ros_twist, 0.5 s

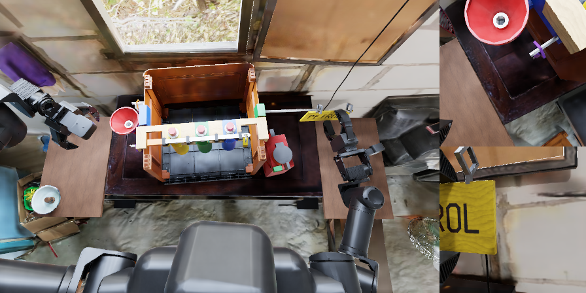R 526 -417 197, 97 23 -7, -8 6 -99, 80. L 408 433 307, -3 -2 -100, -87 50 2, 94. Camera 150 -1 1049, 28 1 -96, 0 -100 -1

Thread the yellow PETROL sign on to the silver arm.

right_twist: {linear: {x: -0.004, y: 0.057, z: 0.003}, angular: {x: 0.00, y: 0.00, z: 0.00}}
right_gripper: {position: 0.039}
left_twist: {linear: {x: 0.000, y: 0.000, z: 0.000}, angular: {x: 0.00, y: 0.00, z: 0.00}}
left_gripper: {position: 0.094}
